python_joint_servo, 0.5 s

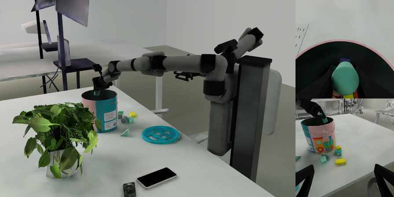R joints -21 126 -45 -145 80 -39 -18, 402 -224 254, 78 61 -15, 62 -79 -1, 88. L joints -88 16 -89 -35 102 27 -10, 684 167 214, 71 -21 -67, -29 -96 0, 29. Camera -660 1527 845, 55 -76 -34, -81 -59 0
right.servo_j([-0.375, 2.199, -0.786, -2.531, 1.389, -0.687, -0.316])
right.gripper.move(0.088)
left.servo_j([-1.529, 0.274, -1.546, -0.610, 1.786, 0.473, -0.168])
left.gripper.move(0.029)

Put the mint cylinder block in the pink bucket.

right.gripper.move(0.089)
left.servo_j([-1.325, 0.093, -1.466, -0.278, 1.597, 0.375, -0.310])
left.gripper.move(0.020)
